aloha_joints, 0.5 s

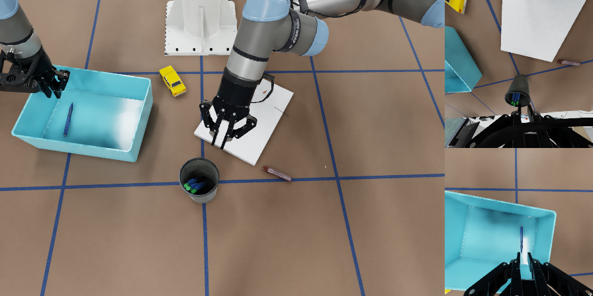R joints 40 -89 123 -90 113 59, 367 -411 131, 0 -9 -100, -3 -100 9, 22. L joints -33 -132 -94 -112 -91 128, 558 29 190, 49 -27 -83, 37 92 -8, 20. Camera 847 -9 802, -41 7 -91, 6 100 5
[-0.581, -2.303, -1.648, -1.955, -1.591, 2.232, 0.23, 0.704, -1.562, 2.138, -1.572, 1.972, 1.026, 0.25]

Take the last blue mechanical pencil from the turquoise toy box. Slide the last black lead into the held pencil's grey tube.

[-0.565, -2.090, -1.735, -1.860, -1.775, 1.649, 0.23, 0.704, -1.562, 2.138, -1.572, 1.972, 1.026, 0.25]
